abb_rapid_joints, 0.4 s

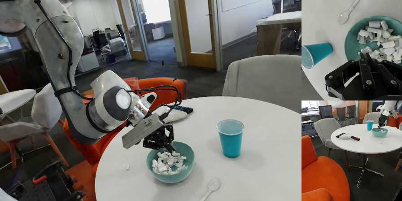R joints 26 45 -48 -138 -43 203 -10, 521 -180 97, 35 -31 -88, -65 60 -47, 9. Camera 177 -604 535, 54 74 -40, 73 -65 -22
MoveAbsJ [26.1,45.4,-48.0,-137.6,-43.1,202.9,-9.6], vmax, fine, tool0;
g_MoveTo 8.8;

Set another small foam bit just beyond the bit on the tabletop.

MoveAbsJ [26.1,44.9,-48.0,-137.9,-43.1,202.7,-10.1], vmax, fine, tool0;
g_MoveTo 0.0;
